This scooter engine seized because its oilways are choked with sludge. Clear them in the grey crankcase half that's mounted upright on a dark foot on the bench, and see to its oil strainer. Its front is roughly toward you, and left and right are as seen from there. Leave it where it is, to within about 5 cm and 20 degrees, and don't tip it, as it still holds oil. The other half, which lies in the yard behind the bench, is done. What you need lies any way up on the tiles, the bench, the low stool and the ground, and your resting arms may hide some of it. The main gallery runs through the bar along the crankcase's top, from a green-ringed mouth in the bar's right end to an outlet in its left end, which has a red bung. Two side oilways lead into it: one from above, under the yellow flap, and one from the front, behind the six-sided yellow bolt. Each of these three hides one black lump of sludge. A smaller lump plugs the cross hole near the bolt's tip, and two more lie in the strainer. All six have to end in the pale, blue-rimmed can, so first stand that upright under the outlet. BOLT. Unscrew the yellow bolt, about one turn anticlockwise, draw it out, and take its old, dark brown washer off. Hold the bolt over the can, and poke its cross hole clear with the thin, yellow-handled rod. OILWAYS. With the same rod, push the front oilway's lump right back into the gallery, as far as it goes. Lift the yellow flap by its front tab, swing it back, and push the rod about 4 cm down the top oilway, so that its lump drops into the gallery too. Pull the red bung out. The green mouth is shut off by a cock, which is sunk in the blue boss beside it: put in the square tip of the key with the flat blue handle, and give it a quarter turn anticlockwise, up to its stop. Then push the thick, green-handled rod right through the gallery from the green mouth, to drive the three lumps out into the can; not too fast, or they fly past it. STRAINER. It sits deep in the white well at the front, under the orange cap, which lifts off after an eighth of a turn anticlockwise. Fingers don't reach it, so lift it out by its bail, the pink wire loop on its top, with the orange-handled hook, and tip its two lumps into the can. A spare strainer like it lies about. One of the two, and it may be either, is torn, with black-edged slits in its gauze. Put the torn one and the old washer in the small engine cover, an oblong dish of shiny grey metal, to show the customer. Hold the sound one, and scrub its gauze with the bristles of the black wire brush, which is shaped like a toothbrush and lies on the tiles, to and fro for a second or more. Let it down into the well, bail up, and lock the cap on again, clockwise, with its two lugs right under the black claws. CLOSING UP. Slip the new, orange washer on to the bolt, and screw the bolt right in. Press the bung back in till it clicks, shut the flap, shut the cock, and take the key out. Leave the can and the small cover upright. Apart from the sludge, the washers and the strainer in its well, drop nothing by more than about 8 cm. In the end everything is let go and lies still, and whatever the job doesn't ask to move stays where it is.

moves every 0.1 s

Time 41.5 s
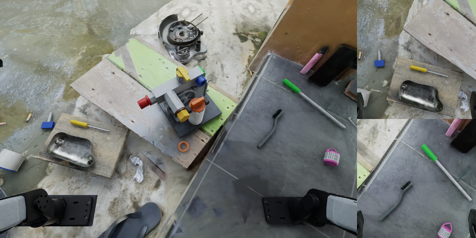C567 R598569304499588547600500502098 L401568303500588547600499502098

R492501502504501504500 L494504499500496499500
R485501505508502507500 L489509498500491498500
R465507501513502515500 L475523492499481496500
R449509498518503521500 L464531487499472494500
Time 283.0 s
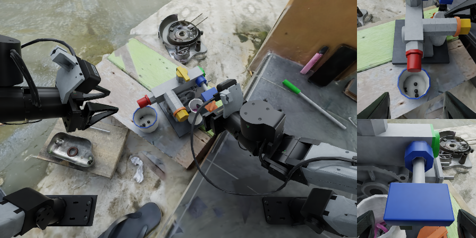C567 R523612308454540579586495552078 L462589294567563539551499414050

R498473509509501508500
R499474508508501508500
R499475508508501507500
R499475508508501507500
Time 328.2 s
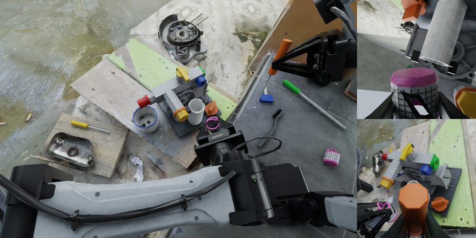C567 R552573307420554526553544573016 L521603284499551586411538476036

R556536486464537500490 L502489448473517456490
R555536484465537501490 L495486454473519458490
R555535484466538503490 L481490467474520465490
R555535484467538504490 L471493477476522470490
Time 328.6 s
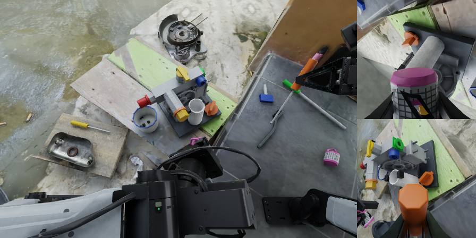C567 R570582303430561537571563530016 L511603272529567569422558477036

R556534485468538505490 L462496489478522475490
R556534485468538505490 L457497498480522479490
R556534485469538506490 L459497501482523481490
R556535485470538507490 L462499499484525482490
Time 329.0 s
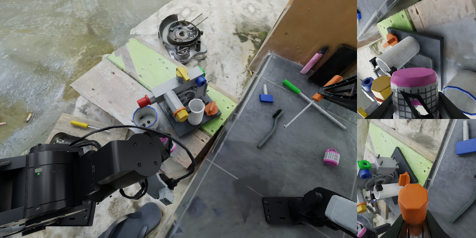C567 R588590300443567547569570483016 L490605275547573550429565473036

R557536484471539509490 L463499501486524483490
R557537484471539510490 L463499502488524483490
R558537484472540511490 L465493509492521480490
R558536485473540512490 L466489514495520478490
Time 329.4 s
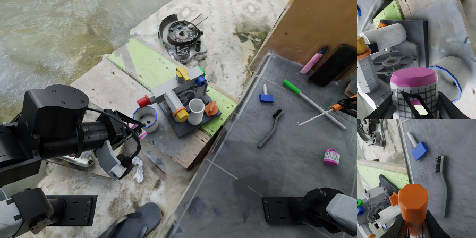C567 R606599297455574551545567442015 L471606284560570537436571470036

R558536484474541512490 L472496527500511483490
R558536483474541513490 L478503539505503488490
R558536482475542514490 L495513533507501495490
R558536481476542515490 L505517527508499499490
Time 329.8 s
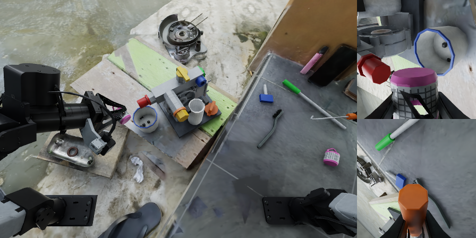C567 R623609293466579551505555417015 L461610296563568538441574466036

R559533482477543514490 L515516515506501499490
R559531482477543514490 L518517509504502498490
R559529482478543514490 L518515505502502497490
R558530480478544515490 L515513502501501497490
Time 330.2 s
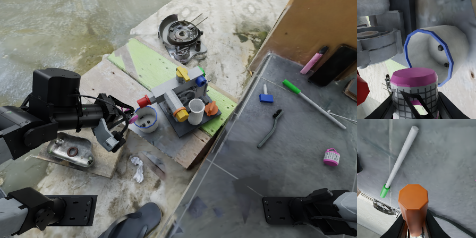C567 R640617289474584548461536416015 L464618299561570538438572468036

R557531479478545517490 L514508502501501496490
R555531478478545518490 L513506502501501496490
R557531480481544517490 L511506501500501496490
R559532481482543515490 L510505499500501496490
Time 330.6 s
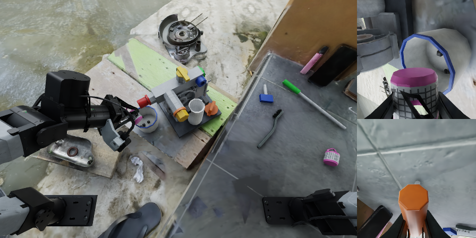C567 R655624285479587545427517434016 L466620300561570537438571467036

R548535484486533511490 L508502498501501496490
R536539487490523508490 L507500498501501496490
R516540489492513507490 L506499498501501496490
R506539490493506506490 L506498497501501496490
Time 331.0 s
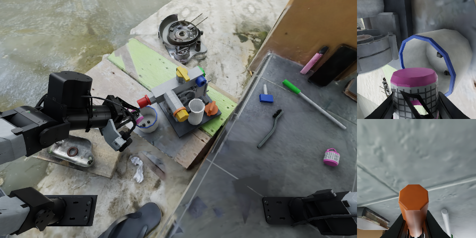C567 R668634284483588544411505456015 L467621300561570537438571467036

R499533490494503505490 L506498497501501496490
R494530488493502506490 L506498497500501496490
R494523488493501505490 L505498497500501496490
R496518489494501504490 L504497498500501496490
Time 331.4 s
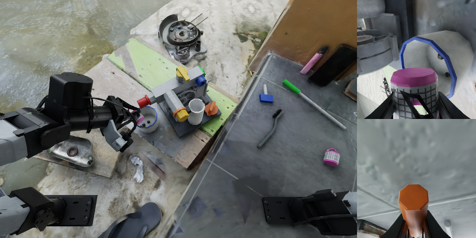C567 R668639284483588544410504457016 L467622300561569538439572467036

R496516489494501504490 L504497498500501497490
R496515488494501505490 L503497498
R496514488494500505490 L502497499
R495514488494500505490 L501498499
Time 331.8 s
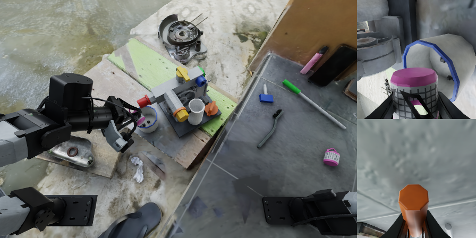C567 R668641283482588543410502457016 L468621299563568537440573467036

R496512490494500504490
R497506493496500503490
R498502496
R499500498
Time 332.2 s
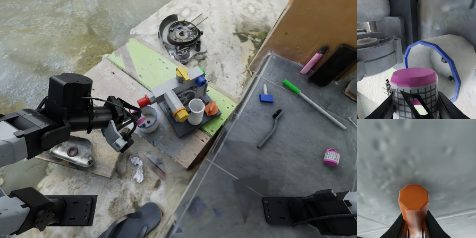C567 R666643281479589539409498458016 L468621299564568537440574468036

hold
hold
hold
hold
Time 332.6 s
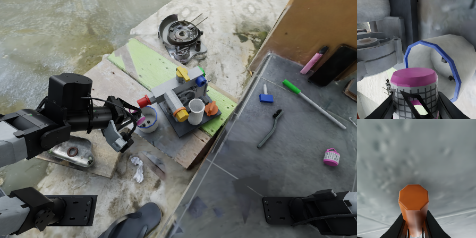C567 R667643281479590539409497458016 L468621299564568537440574468036

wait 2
R497499499500500501521 L501499502494492495490
R494499498499499502521 L502498504487484490490
R486491492498498506518 L504498506478475485490
R479483486496496509500 L505498507472469481490
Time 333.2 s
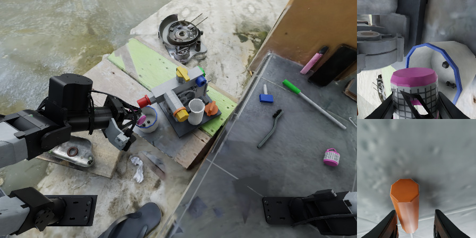C567 R665643280477589538410495457035 L469621299564567537450573454036

R479467480497488507500 L506500507468466479490
R480454476498480503500 L506502508466464478490
R481459481500467495518 L506502508465464478490
R480468486501457489518 L507501509465464477490
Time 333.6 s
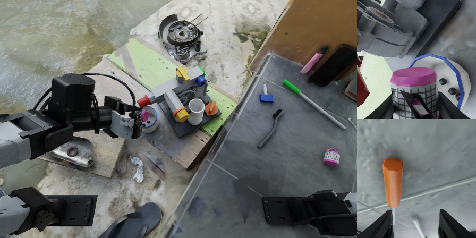C567 R662633274468589532420493440048 L471621300566565538489557419036

R475479491502452488510 L508497511466465476490
R474486495502449488500 L510494513467466474490
R472488497501449489500 L511491513470469473490
R469490496501449490500 L512490512472472472490
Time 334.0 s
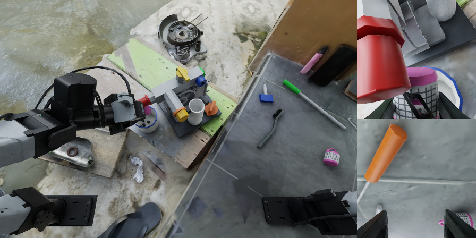C567 R657630274466592520451501413053 L472620301567563539524531408036

R468490495500449491500 L509492509481481478490
R469490495500449492500 L506497506489489485490
R470490495500450492500 L503498505496494489490
R470491495500450492500 L502498507499495491490
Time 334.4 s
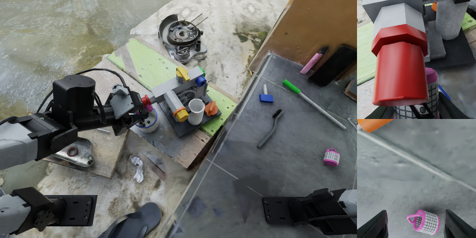C567 R647629274468595502504504400053 L474619302572556540542510410036

R470491495500451492500 L502497507500496491490
R471491496500451491500 L502496508501496491490
R472491497500451491500 L501497508501496491490
R473492498500451491500 L500497509502496492490
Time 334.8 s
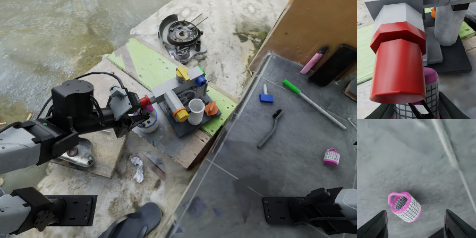C567 R636626273476596488551502414053 L475619301575551541545505411036

R472492500502455492500 L499497509501495492490
R470493502503459494500 L499496509501496492490
R476495502503469496500 L499497509502496493490
R482496502503477497500 L499498508503497494490
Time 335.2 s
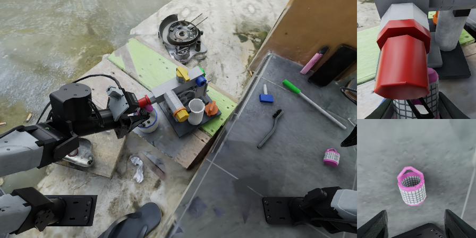C567 R626624274485597482580501441053 L475619301577547543548501412036

R491499501502486497500 L499498508504498494490
R496500500502492497500 L498497508505498494490
R499499500502496497500 L498496509505498494490
R499499501502498497500 L499495509506498495490
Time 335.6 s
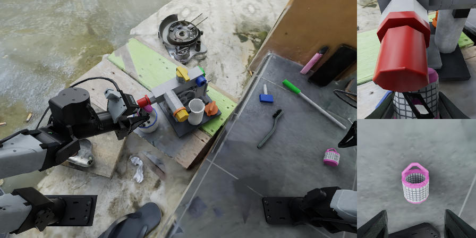C567 R625624274486597481585501447053 L475620301579542544548500413036

R499499501502498497500 L499495509506499495490
R499499501503498497500 L498496508505499495490
R499499501502499498500 L498497508505498495490
L498497508505498495490
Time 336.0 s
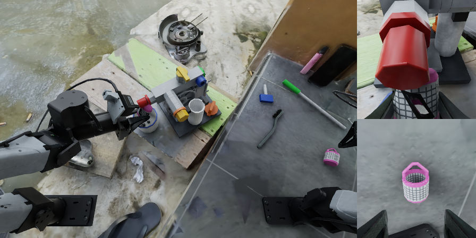C567 R625624274489598482585500448053 L475620301581538545548500412036

L498496508505498495490
L498495508505498495490
L498495508505498495490
L498496508505498495490
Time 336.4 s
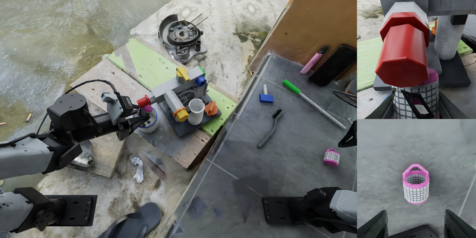C567 R625624274489598483586500448053 L475620301582534546548500412036

L497498507504498496490
L497499507504498496490
L497499507504498497490
L497500507503498497490
